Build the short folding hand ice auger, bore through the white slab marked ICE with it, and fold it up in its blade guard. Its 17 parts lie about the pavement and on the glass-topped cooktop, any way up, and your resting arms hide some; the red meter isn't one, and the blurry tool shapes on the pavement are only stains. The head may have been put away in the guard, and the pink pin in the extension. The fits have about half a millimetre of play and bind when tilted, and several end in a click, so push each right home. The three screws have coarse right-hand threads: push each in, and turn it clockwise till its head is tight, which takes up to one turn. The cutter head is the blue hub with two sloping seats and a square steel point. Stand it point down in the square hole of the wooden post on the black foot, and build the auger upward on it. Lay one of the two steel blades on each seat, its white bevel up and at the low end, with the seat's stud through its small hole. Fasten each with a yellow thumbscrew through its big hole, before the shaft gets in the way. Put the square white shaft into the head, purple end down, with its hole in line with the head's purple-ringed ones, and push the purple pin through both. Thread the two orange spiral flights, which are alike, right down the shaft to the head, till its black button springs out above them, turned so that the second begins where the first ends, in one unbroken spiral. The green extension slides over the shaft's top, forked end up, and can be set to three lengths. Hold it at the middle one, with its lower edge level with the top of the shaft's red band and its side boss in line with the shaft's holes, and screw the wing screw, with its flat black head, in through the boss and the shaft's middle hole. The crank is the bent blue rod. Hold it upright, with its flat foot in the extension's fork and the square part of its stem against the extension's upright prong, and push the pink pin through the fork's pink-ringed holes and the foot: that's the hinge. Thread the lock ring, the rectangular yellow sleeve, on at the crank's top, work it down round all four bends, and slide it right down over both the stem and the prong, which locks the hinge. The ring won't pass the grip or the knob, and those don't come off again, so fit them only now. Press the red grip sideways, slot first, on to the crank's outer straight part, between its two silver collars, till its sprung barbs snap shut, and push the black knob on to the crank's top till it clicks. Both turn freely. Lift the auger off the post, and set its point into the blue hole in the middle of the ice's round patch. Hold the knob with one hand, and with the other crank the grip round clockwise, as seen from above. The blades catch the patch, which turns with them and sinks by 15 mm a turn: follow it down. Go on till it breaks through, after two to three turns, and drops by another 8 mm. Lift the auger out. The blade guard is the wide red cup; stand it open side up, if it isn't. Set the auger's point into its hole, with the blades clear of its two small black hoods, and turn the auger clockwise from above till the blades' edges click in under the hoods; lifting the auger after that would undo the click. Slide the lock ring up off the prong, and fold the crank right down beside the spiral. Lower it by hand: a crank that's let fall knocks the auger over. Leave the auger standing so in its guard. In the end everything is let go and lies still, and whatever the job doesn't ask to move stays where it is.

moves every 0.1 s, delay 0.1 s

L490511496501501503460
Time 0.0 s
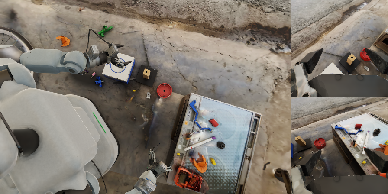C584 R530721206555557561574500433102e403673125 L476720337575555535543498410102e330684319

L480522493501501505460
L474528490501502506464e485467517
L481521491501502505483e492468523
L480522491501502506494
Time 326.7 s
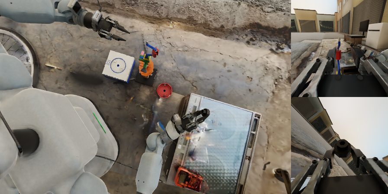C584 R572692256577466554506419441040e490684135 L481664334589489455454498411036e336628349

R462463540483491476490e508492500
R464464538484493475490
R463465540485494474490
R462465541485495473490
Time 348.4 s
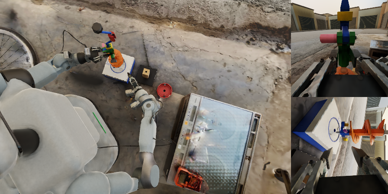C584 R470767319454543578477410536048e497701176 L452723342598493519519501402026e321689268

L495501498
L497501500
L498502500
L498502500
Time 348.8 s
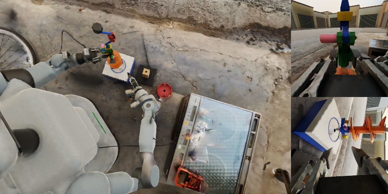C584 R470767319454543578477410536048e497701176 L451723341598495519519500402026e320688268

L498502500
L498502500
L498502500
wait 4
L501501501
L503501502
L503503502
L502504500
L501505499
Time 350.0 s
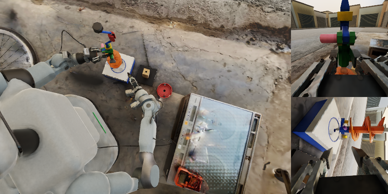C584 R470767319454543578477410536048e497701176 L451724342598496520520500402026e320688268

L502505499
L502505499
L502505499
L501506499
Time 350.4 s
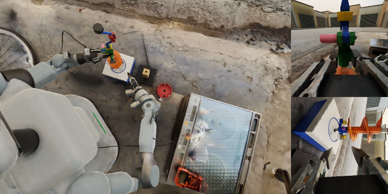C584 R470767319454543578477410536048e497701176 L451726342598495520520500402026e320689268

L501506498
L501505498
L501503499
L501502499
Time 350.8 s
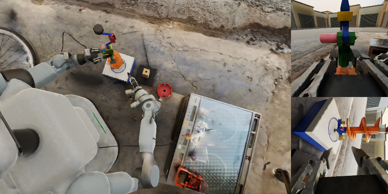C584 R470767319454543578477410536048e497701176 L451727342598495520520500402026e321689268

L501502499
L501501499
L501501499
L501501499
L501501499
L501501499
L501501499
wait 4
L500504500
L500507500
L500509500
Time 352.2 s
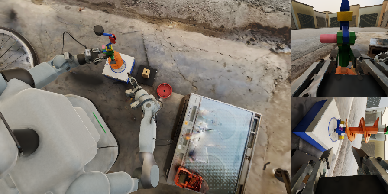C584 R470767319454543578477410536048e497701176 L451728342598495519519500402026e321690268

L500508500
L500507500
L500506500
L500507500
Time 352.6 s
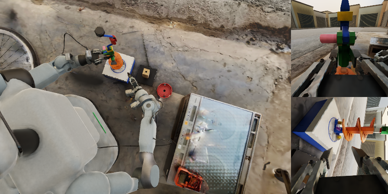C584 R470767319454543578477410536048e497701176 L451731342598495519519500402026e322691269

L500507500
L499506500
L499506500
L499506500
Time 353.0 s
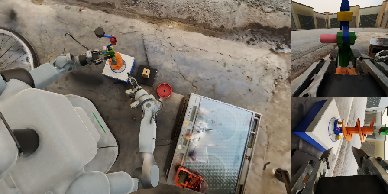C584 R470767319454543578477410536048e497701175 L452732342598494519519501402026e323692269

L498506500
L498506499
L498506500
L498506500
L498506500
L498506500
L498506500
L498505499
L498505499
L498505499
L498505499
L498505499
L499505499
L499504499
L499504499
L499504499
L499504499
L499504499
R496475504507499492526 L499504499
R491450509514497483526 L499504499
R484434512518495480518 L499504499
R483433512518494480505 L499504499
